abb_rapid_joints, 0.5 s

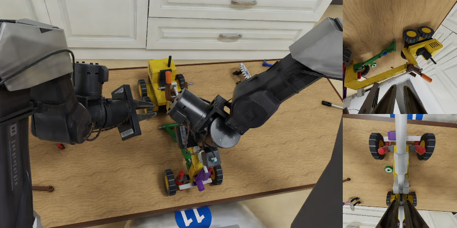R joints 63 123 -72 8 -44 -135, 273 3 438, 51 2 -86, -9 100 -3, 11. L joints -20 109 -29 -57 -37 -118, 325 97 472, 33 -82 -47, 91 13 40, 15. Camera -39 181 992, 54 -20 -81, -19 -97 12
T_ROB_R: MoveAbsJ [63.4,123.2,-71.8,7.6,-44.3,-135.3], vmax, fine, tool0;
T_ROB_R: g_MoveTo 10.9;
T_ROB_L: MoveAbsJ [-19.9,108.7,-28.8,-56.7,-36.6,-118.1], vmax, fine, tool0;
T_ROB_L: g_MoveTo 14.8;

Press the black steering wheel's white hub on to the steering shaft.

T_ROB_R: MoveAbsJ [62.3,123.5,-72.8,6.9,-43.7,-136.9], vmax, fine, tool0;
T_ROB_R: g_MoveTo 0.0;
T_ROB_L: g_MoveTo 14.6;
